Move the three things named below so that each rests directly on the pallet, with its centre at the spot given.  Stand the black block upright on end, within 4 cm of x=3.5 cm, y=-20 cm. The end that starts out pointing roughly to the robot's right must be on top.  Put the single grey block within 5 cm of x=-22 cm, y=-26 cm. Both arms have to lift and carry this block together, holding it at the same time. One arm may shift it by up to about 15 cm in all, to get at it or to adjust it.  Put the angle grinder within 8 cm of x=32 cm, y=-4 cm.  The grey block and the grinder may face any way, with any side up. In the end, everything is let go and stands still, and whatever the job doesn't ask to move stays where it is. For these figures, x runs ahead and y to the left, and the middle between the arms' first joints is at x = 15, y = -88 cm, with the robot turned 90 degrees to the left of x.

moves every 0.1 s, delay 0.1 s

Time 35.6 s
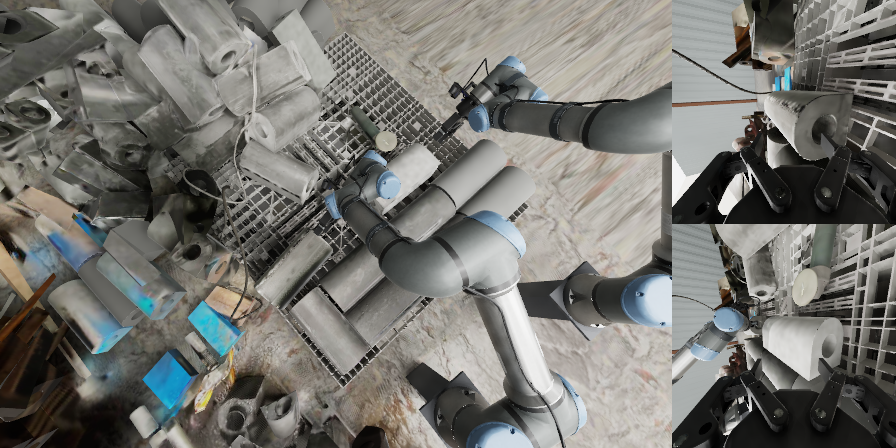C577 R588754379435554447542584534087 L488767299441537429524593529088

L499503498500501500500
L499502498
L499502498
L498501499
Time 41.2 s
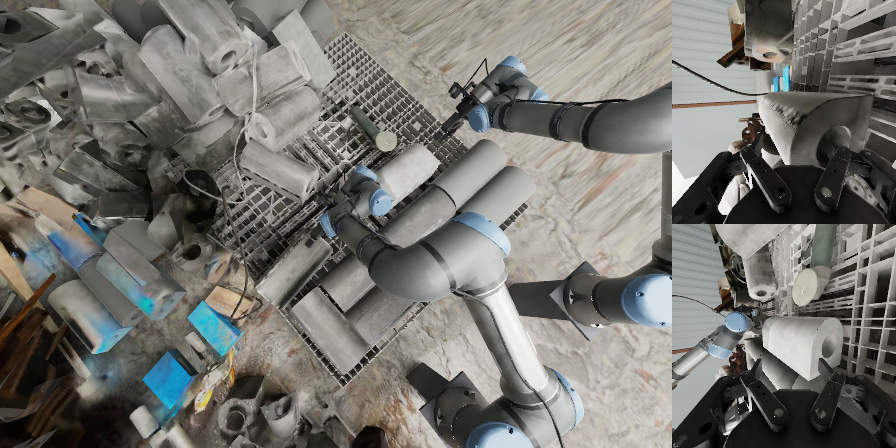C577 R588754379435554447542584534087 L481775290440537429524593529088

L498499499
hold
hold
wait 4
L500500500500500500460
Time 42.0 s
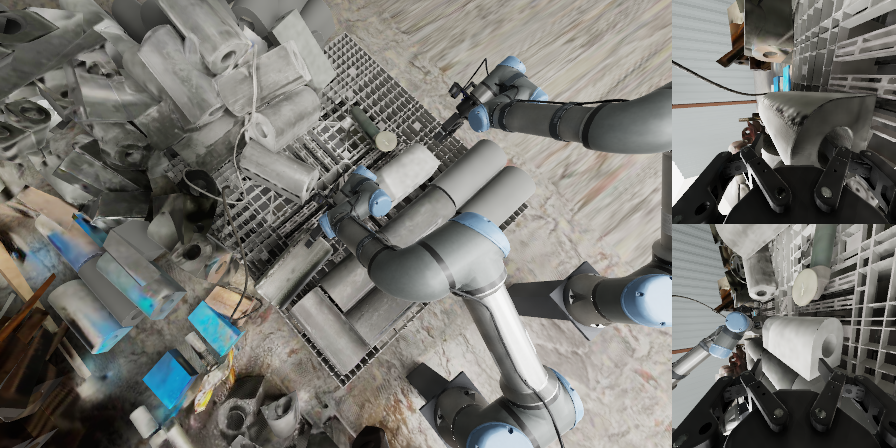C577 R588754379435554447542584534087 L480775289440537429524593528088

L500500500500500500460
L500500500500500500460
L500500500500500500467
L500499500500500500481
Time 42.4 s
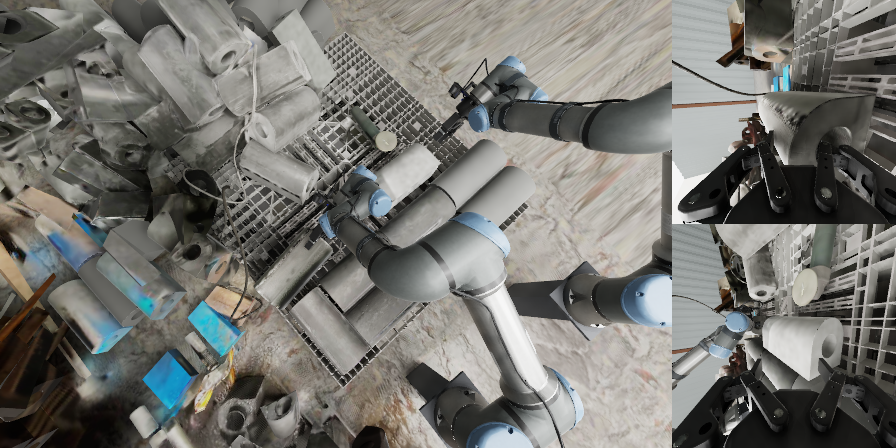C577 R588754379435554447542584534087 L480775289440537429524593528057

L500499500500500500481
L500499500500500500481
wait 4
L499496499
L498492498
L497485497499500501490
L496480496
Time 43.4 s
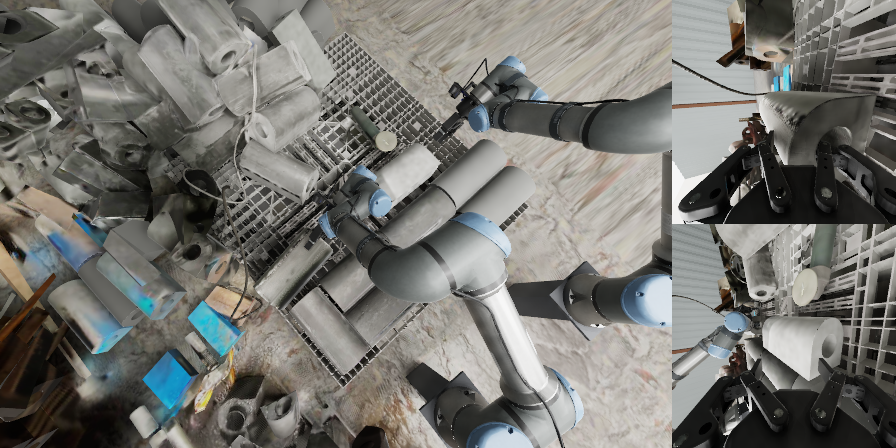C577 R588754379435554447542584534087 L480773289440537429524593528055

L495477496498500502470
L495477496498500502472
L497477498498500502471
L498476499499500502473
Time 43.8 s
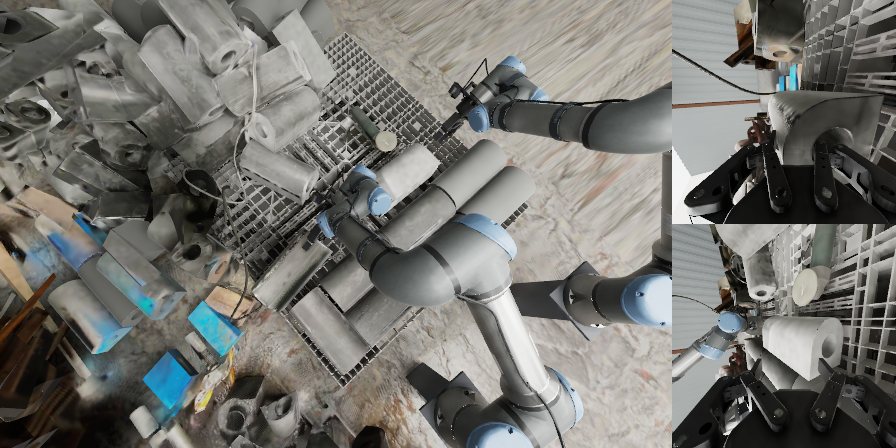C577 R588754379435554447542584534087 L479766287440534428523594526047

L499476501499500502473
L500500500500500500475
L500500500500500500475
L500515501501500499477
